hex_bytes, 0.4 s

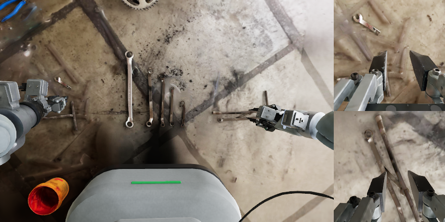R 369 686 -44, -26 96 7, 28 0 96, 30. L -321 637 21, 1 96 28, 100 0 -2, 30. Camera 789, 6 100 -4, 100 -6 0

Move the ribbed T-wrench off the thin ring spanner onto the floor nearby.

5A98D87308DB8204A5B42800800800800800800B3C
